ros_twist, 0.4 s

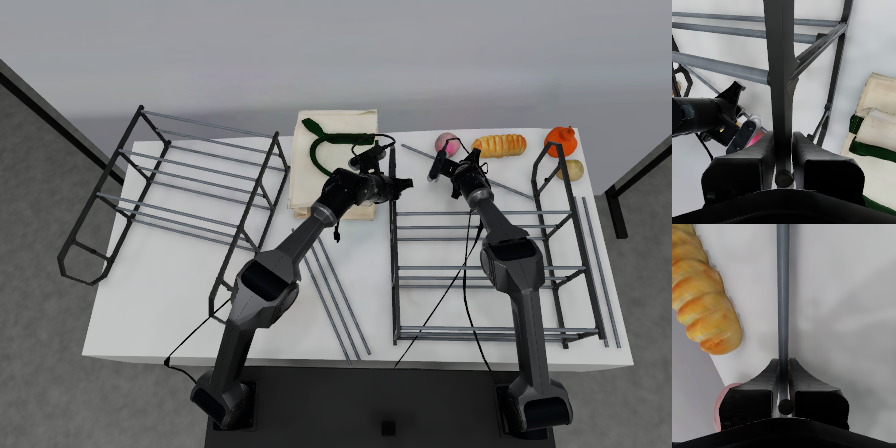R 616 -266 25, 56 -19 -81, -72 38 -58, 7. L 477 -54 179, 35 -45 -82, 2 88 -47, 13. Camera 18 7 1084, 38 8 -92, 2 -100 -8

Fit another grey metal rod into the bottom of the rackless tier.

right_twist: {linear: {x: 0.001, y: 0.000, z: -0.001}, angular: {x: 0.00, y: 0.01, z: 0.01}}
right_gripper: {position: 0.000}
left_twist: {linear: {x: 0.000, y: 0.000, z: 0.000}, angular: {x: 0.00, y: 0.00, z: 0.00}}
left_gripper: {position: 0.000}
